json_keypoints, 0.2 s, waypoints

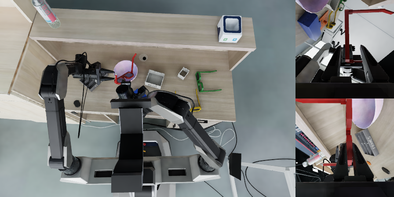R 384 83 179, 85 25 -46, -51 15 -85, 9. L 430 149 172, -1 -98 -19, 49 -16 85, 36. Camera 30 -49 1002, 30 0 -95, -2 -100 -1
{"right": {"points": [282.3, 53.1, 234.4, 391.9, 80.3, 191.4, 377.0, 84.8, 166.4]}, "left": {"points": [430.8, 267.1, 194.4, 443.8, 144.6, 195.9, 416.3, 153.7, 148.4]}}

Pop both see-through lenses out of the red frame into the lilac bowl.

{"right": {"points": [282.5, 53.0, 239.5, 390.0, 81.7, 193.6, 380.1, 84.9, 176.6]}, "left": {"points": [430.9, 267.1, 194.5, 443.6, 144.6, 195.5, 416.4, 153.7, 148.7]}}
